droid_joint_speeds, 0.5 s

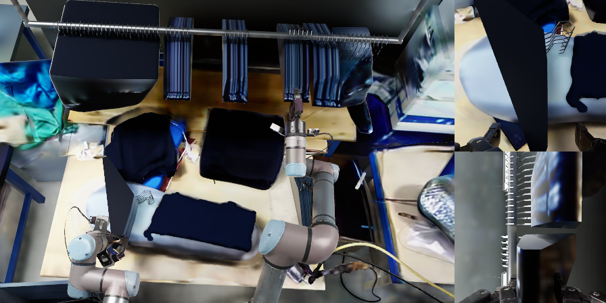R joints 77 -56 81 -225 -78 275, 829 -310 538, 94 -1 33, 33 0 -94, 44. L joints 84 -125 132 -117 -91 185, 341 396 259, 34 -6 -94, -18 -98 0, 87. Camera -10 -1 1738, 44 -3 -90, -1 -100 3

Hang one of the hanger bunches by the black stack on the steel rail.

[0.00, 0.09, -0.05, -0.12, 0.00, 0.00, 0.95, 0.00, 0.00, 0.00, 0.00, 0.00, 0.00, 0.00]
